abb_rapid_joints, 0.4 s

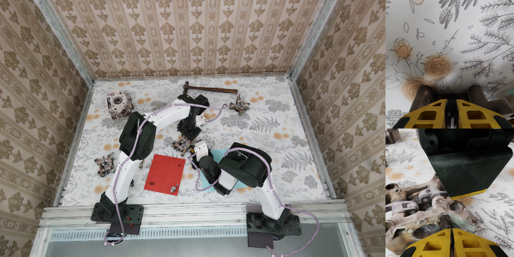R joints 57 122 31 72 25 9, 294 18 35, 82 49 -30, 51 -86 -1, 0. L joints -36 132 109 -69 -1 4, 350 45 42, -2 3 -100, -65 -76 -1, 6. Camera -152 -30 946, 52 6 -85, 7 -100 -3
T_ROB_R: MoveAbsJ [57.2,121.8,31.4,71.6,24.9,8.7], vmax, fine, tool0;
T_ROB_R: g_MoveTo 0.0;
T_ROB_L: MoveAbsJ [-36.5,132.0,108.7,-68.6,-0.8,4.2], vmax, fine, tool0;
T_ROB_L: g_MoveTo 6.0;

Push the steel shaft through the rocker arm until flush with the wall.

T_ROB_R: MoveAbsJ [57.2,122.3,32.0,70.7,24.8,8.9], vmax, fine, tool0;
T_ROB_L: g_MoveTo 0.0;
